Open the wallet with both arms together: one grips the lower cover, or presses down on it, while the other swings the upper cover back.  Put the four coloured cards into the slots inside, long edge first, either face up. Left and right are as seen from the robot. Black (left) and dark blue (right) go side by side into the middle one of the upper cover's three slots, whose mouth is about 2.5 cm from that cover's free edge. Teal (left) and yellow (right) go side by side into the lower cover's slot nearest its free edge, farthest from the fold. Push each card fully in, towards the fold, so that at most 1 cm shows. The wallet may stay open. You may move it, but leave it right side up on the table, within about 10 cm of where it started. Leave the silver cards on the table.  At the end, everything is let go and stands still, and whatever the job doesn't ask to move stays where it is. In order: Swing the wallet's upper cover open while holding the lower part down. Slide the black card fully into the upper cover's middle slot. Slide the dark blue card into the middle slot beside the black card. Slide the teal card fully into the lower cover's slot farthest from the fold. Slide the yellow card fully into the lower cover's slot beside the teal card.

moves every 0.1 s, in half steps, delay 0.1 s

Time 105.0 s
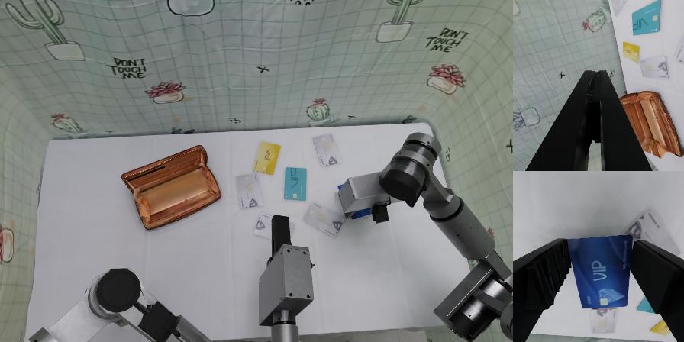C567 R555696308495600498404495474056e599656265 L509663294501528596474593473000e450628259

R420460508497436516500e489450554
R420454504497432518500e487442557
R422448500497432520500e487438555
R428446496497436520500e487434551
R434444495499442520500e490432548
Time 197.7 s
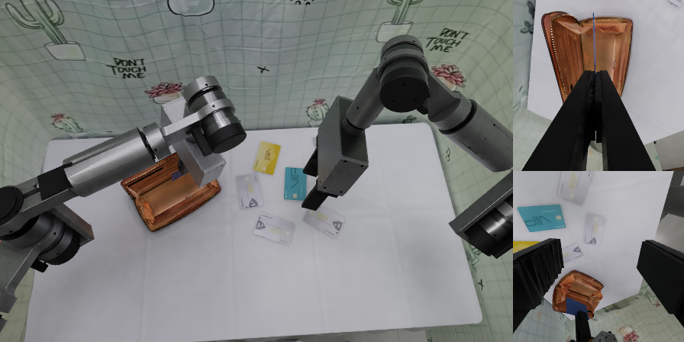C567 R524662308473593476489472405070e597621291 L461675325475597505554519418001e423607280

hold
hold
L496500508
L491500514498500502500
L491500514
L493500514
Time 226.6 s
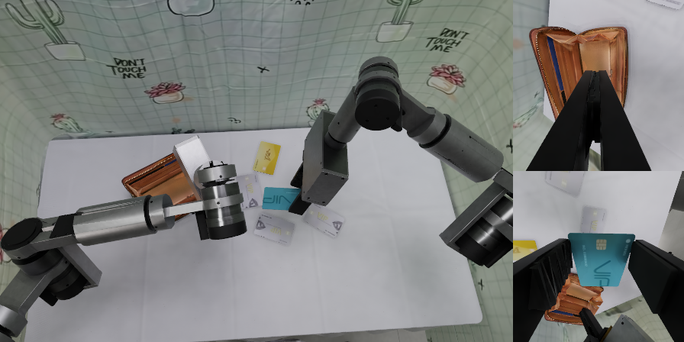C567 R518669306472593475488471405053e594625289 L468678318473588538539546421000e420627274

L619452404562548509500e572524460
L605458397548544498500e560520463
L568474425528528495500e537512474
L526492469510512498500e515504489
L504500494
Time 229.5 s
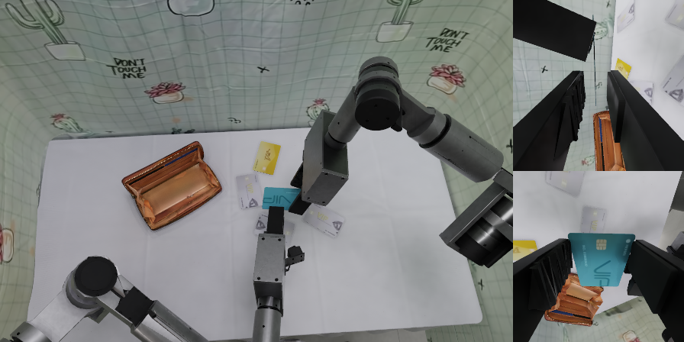C567 R518669306472593475488471405053e594625289 L508668299511532594507594468021e440632263

L500502508500500500495
L500502508
L502500506
L502502504
L500502504
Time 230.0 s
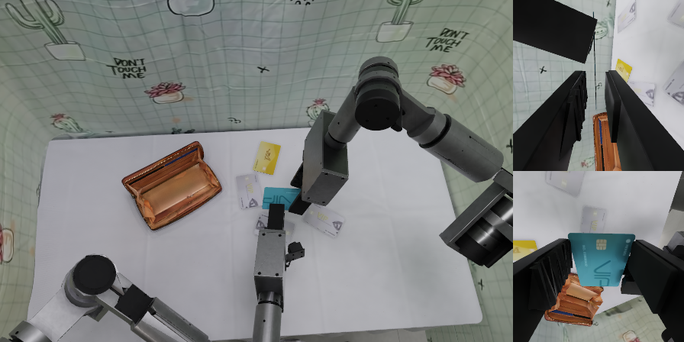C567 R518669306472593475488471405053e594625289 L508669301511532594507594467017e439632264

L500500504
L500502506
L500502506
L500500504
L500502504
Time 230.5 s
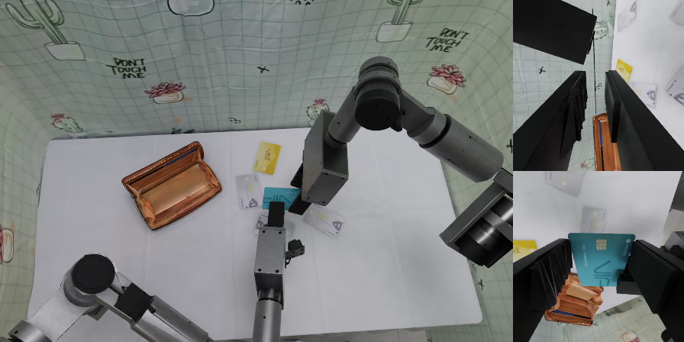C567 R518669306472593475488471405053e594625289 L508669302511532594507594467017e439632264

L500502504
L500500506
L502502504
L500502504
hold
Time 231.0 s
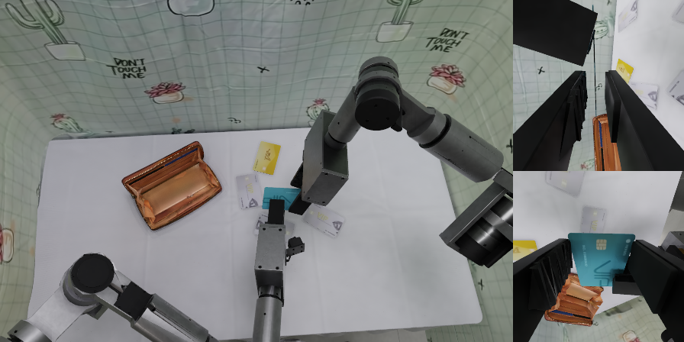C567 R518669306472593475488471405053e594625289 L509670303511532594507594467017e439632264

L500500502500500500495
L500500500502500500495
L500500500502500500495
L500500500500500500495
L500500500500500500495
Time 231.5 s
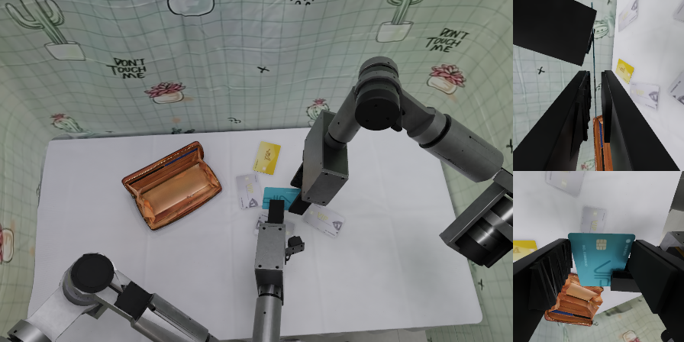C567 R518669306472593475488471405053e594625289 L508670303511531594506594468008e439632264

L500500500500500500495
hold
hold
hold
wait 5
R500500500500500500517
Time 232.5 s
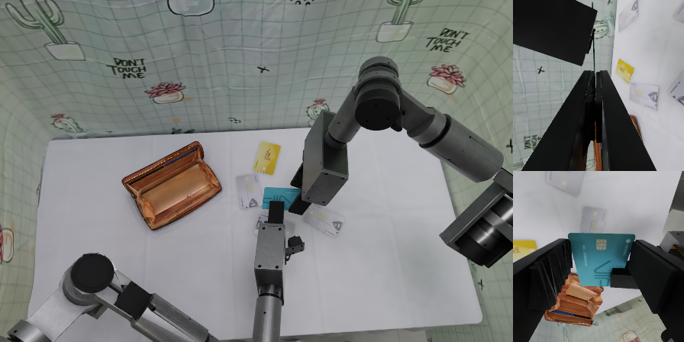C567 R518669306472593475488471405053e594625289 L508670303511531594507594468001e439632264

R500500500500500500517
hold
hold
hold
hold
R506490500
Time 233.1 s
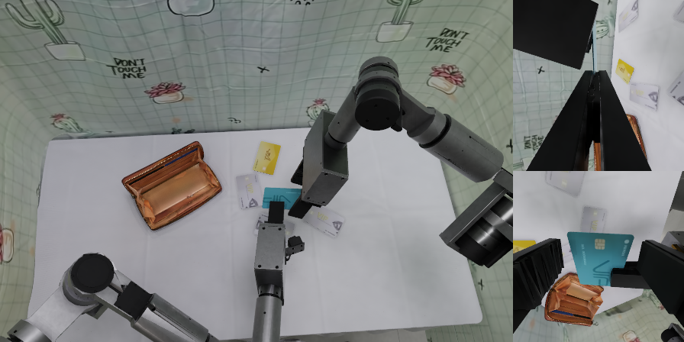C567 R518669306472593476488471405070e595624290 L508670303511531594507594468000e439632264

R514480503
R516478507
R516478507
R516478505
R516478505
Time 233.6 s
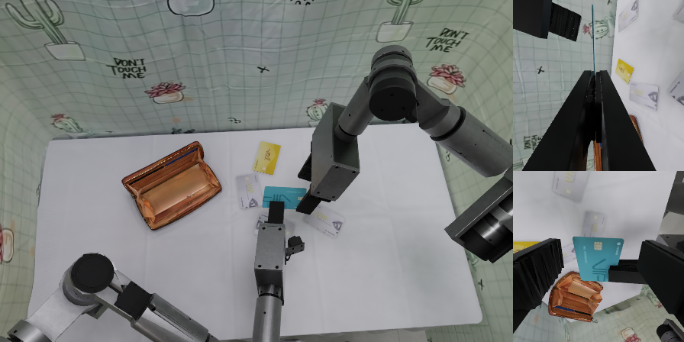C567 R522664307472593475488471405070e596623290 L508670303511531594507594468001e439632264

R510486504
R504496502
hold
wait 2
L492506502498498500500e498500502
L470520505492490500500e494498506
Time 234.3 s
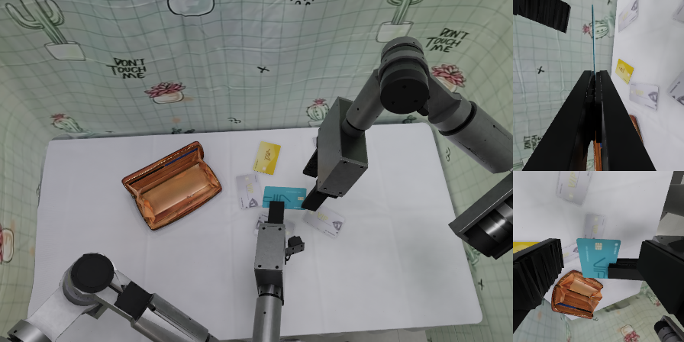C567 R524662308472593476488471405070e598622291 L508670303511532594507594467001e438632265

L440538505484478499500e490496507
L414552500480468499500e488496509
L396558495478462501500e485494511
L385556486476460505500e481494513
L379546476478458505500e479494513
